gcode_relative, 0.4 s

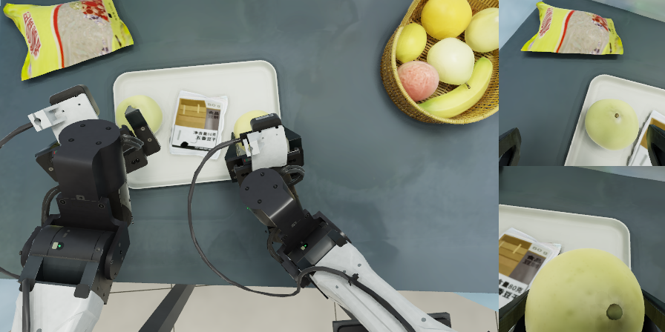R 380 -10 71, 83 16 -53, 21 -98 2, 75. L 392 222 152, 69 26 -68, 35 -94 0, 98. Camera 270 20 703, 9 -2 -100, -7 -100 2

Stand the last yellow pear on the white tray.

T1 G91 G1 X-0.1 Y0.0 Z-19.6 A-0.1 B-0.2 C0.0 S69.8
T2 G91 G1 X0.0 Y0.0 Z0.0 A0.0 B0.0 C0.0 S98.2
